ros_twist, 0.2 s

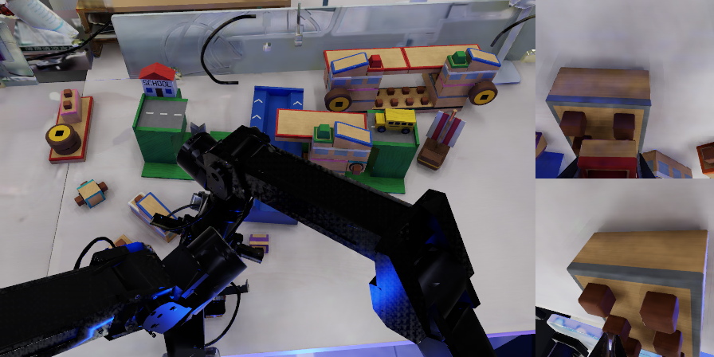R 269 102 55, -35 43 -84, -20 -90 -38, 0. L 239 98 64, 41 1 -91, -9 100 -3, 31. Camera -2 0 710, 56 -2 -83, -2 -100 1

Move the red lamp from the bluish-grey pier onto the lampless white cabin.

right_twist: {linear: {x: 0.000, y: 0.000, z: 0.000}, angular: {x: 0.00, y: 0.02, z: 0.01}}
right_gripper: {position: 0.000}
left_twist: {linear: {x: 0.005, y: 0.003, z: 0.003}, angular: {x: 0.01, y: -0.02, z: 0.00}}
left_gripper: {position: 0.000}
